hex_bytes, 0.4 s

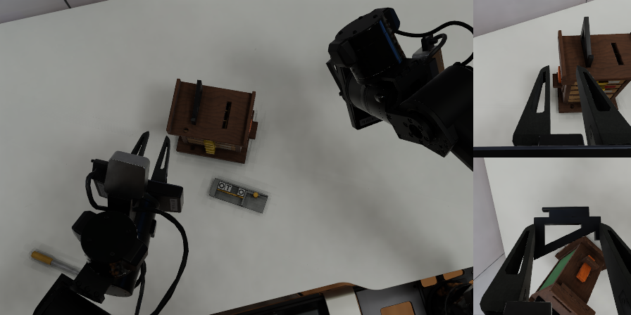R 150 689 259, -17 86 48, 31 51 -80, 55. L -108 657 153, 19 32 93, 98 1 -20, 26. Camera 839, 0 98 20, 100 0 0

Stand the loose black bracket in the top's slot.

5C677A75C7565C7AA0D9C800800800800800800BA6
